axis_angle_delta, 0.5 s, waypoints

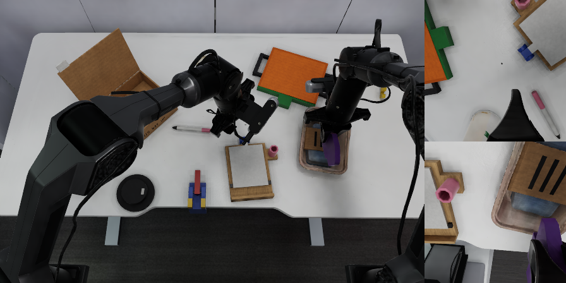R 333 -268 127, -27 1 -96, 9 -100 -4, 12. L 366 -50 149, 11 -20 -97, -80 56 -20, 46. Camera 10 -2 857, 39 2 -92, 1 -100 -1

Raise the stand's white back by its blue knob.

right position: 0.0 0.0 0.0; rotation: -0.27 0.96 -0.03 0.2; gripper: 0.0
left position: -0.8 -2.3 -6.0; rotation: 0.43 -0.34 -0.84 38.1; gripper: 4.6
